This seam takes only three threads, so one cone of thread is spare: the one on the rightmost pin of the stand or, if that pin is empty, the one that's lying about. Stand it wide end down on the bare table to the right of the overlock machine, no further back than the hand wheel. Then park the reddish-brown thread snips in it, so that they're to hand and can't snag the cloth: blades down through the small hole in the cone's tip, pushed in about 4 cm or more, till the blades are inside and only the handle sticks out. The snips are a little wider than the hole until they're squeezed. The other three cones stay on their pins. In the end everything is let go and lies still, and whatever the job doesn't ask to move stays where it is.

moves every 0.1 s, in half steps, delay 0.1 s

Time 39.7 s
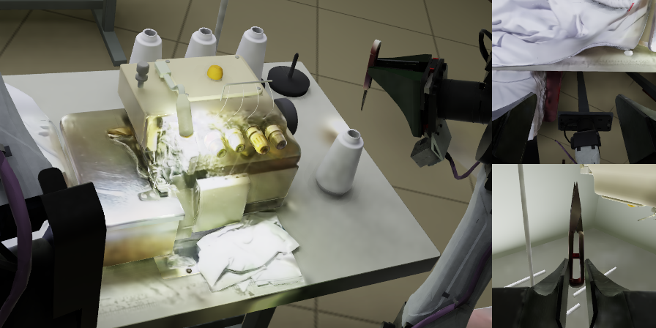C541 R568617447417537542457507410017 L443600363484588544592498539087

R514546508484506515490
R514544508484506515490
R512542508486506516490
R509538504486506516490
R510534502487504514490
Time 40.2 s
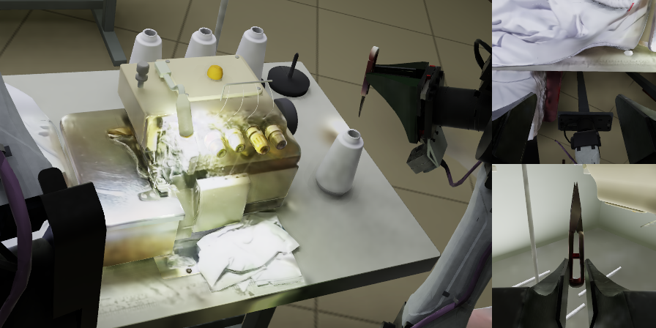C541 R568619448417536543456505411017 L443600363484588544592498539087

R508528502487504514490
R509526500488502512490
R509526500488502512490
R507526499489502510490
R503518497492502507490
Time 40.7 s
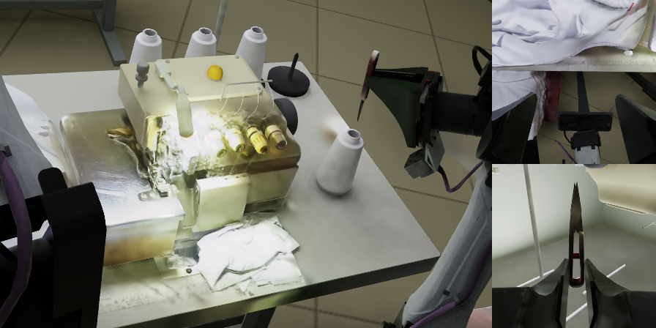C541 R569622448417535543455501411017 L443600363484588544592498539087

R499506497496502505490
hold
hold
hold
hold
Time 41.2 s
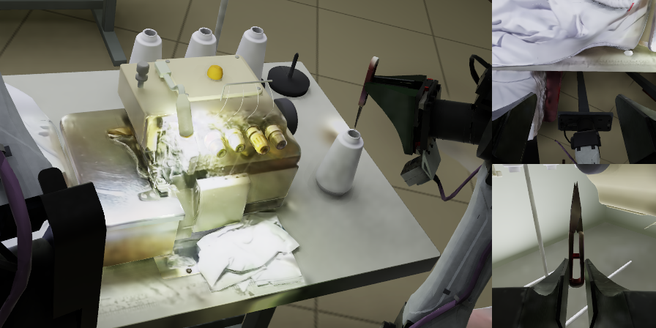C541 R570624448416534543454497411017 L443600363484588544592498539087

hold
R502502501
R504508500
R506510501
R506516501
R504522502
R502526501
R502528501
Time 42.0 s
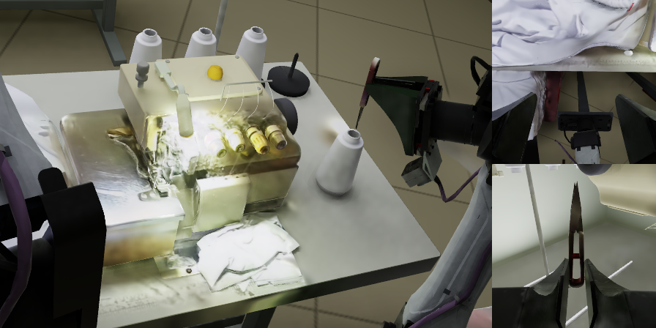C541 R570624448416534543453497412017 L443600363484588544592498539087

R502528501
R502526501
R502526501
R502526501
R504526502
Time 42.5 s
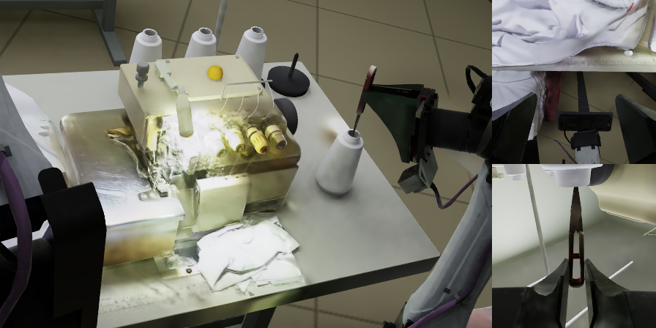C541 R570628448416534543453496412017 L443600363484588544592498539087

R504526502
R504528502
R503526499
R503526499
R503526499
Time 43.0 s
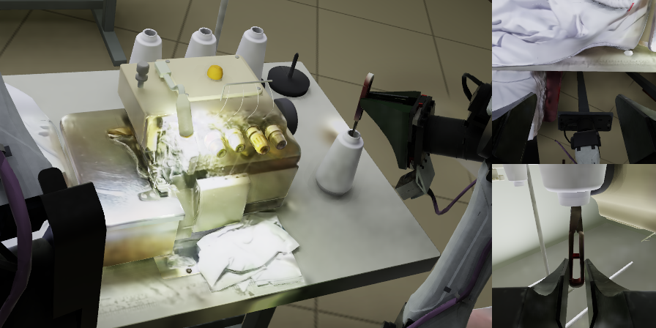C541 R570631448416534543453496412017 L443600363484588544592498539087

R504526502
R502528501
R503528499
R503526499
R504526500
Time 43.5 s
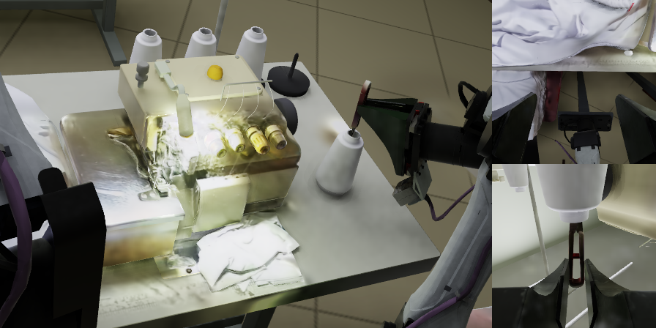C541 R570634448416534543453496412017 L443600363484588544592498539087

R504526500
R503526499
R503526499
R503528499
R503526499
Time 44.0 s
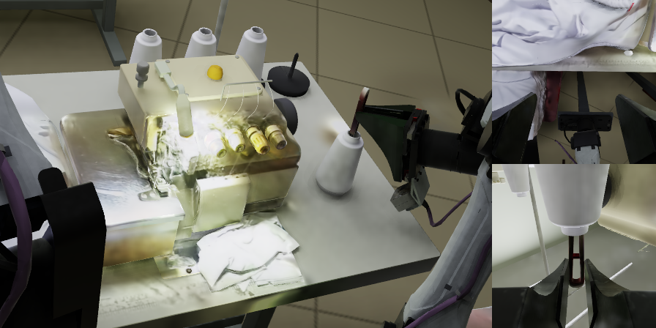C541 R571637448416534543453496412017 L443600363484588544592498539087

R503522499
R500516500
R500514500
R500512500
R501512498
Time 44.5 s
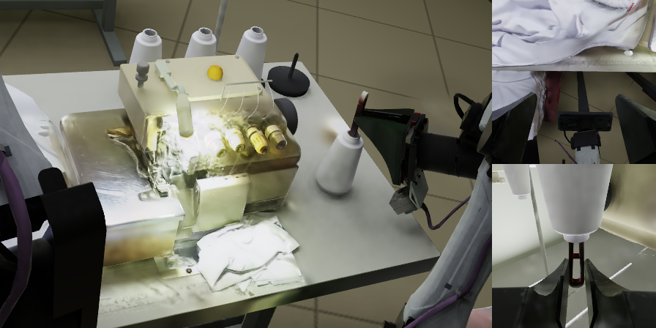C541 R571639448416534543453497412017 L443600363484588544592498539087

R501510498
R501506498
R500504500
hold
hold
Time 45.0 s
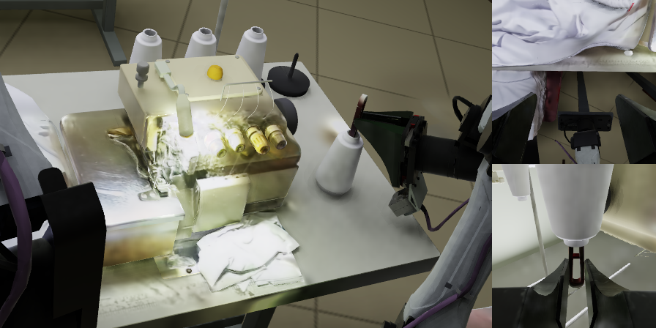C541 R571640448416534543454498411017 L443600363484588544592498539087

R500502500500500500531
R500502500500500500531
R500502500500500500527
hold
hold
hold
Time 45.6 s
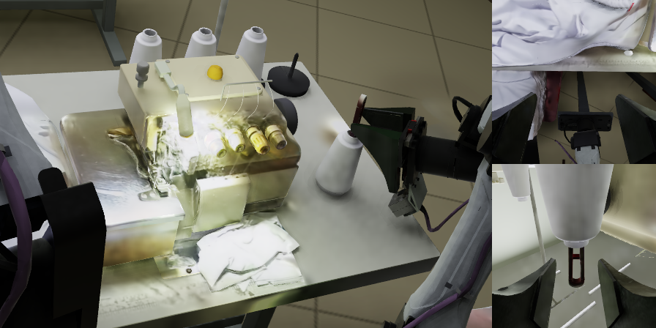C541 R571640448416534543454497411047 L443600363484588544592498539087

hold
R523486489
R540476481
R546470477
R541464477
R527464475497496503500
R520468476494494504500
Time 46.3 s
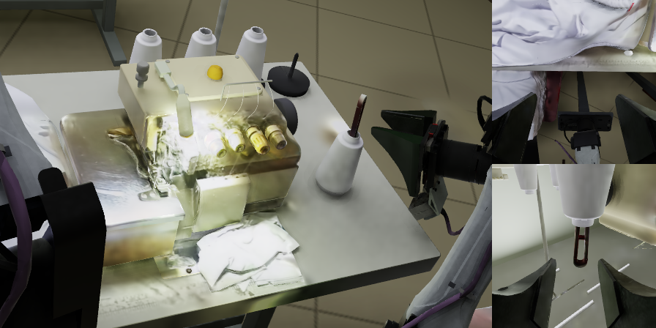C541 R579638445417534545452501412047 L443600363484588544592498539087

R516470479494496504500
R514474480492496503500
R510476483492498503500
R511478485492498503500
R511480485492498503500
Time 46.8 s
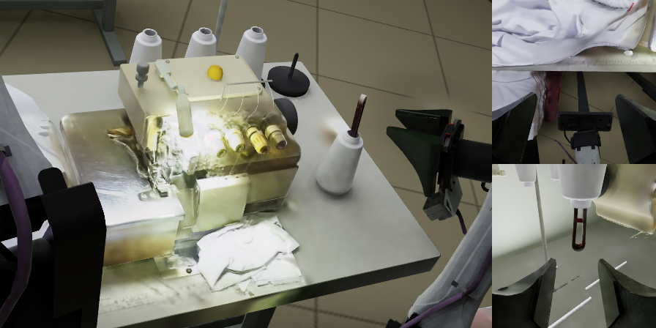C541 R583635443417533544453501412047 L443600363484588544592498539087

R512480488493498501500
R509482489493498501500
R504484491491498500500
R500488491490498502500
R499490493490498502500
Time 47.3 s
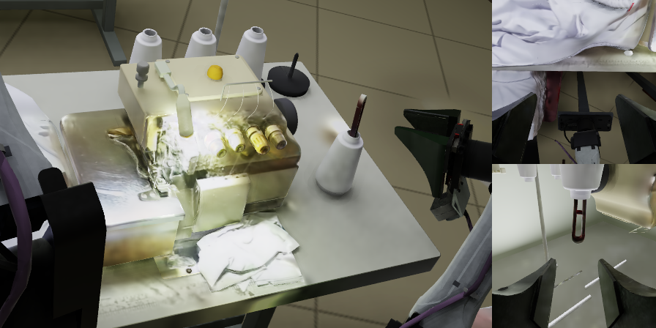C541 R585633442416532545453501412047 L443600363484588544592498539087

R498490495491498500500
R500492496491498500500
R500492496491498500500
R500496496493498501500
R498500495493500501500
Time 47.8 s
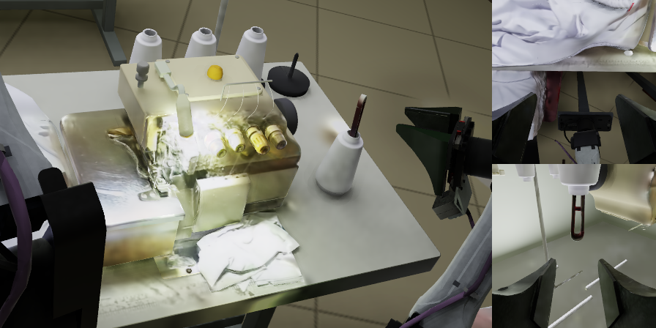C541 R585632441416533543454499411047 L443600363484588544592498539087

hold
hold
hold
hold
hold
hold
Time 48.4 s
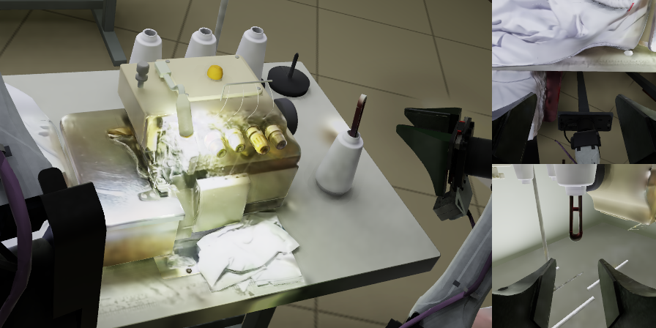C541 R585632441416534542454498411047 L443600363484588544592498539087

hold
hold
hold
hold
hold
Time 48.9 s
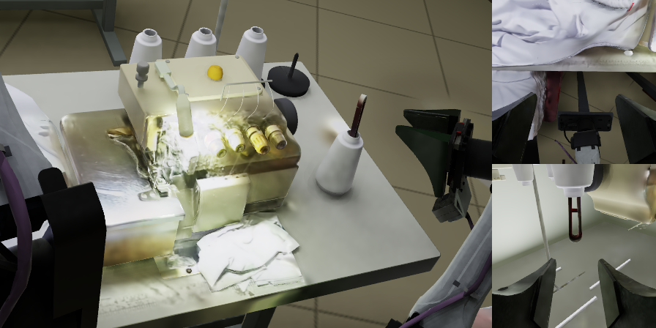C541 R585632441416534542454496411047 L443600363484588544592498539087

R501496503
R501496503
R501496503
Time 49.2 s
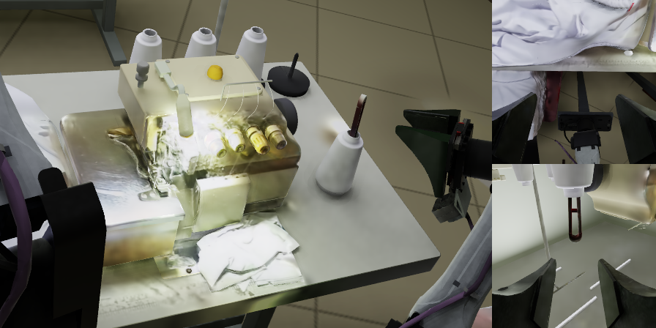C541 R585633441416534542454496411047 L443600363484588544592498539087

done
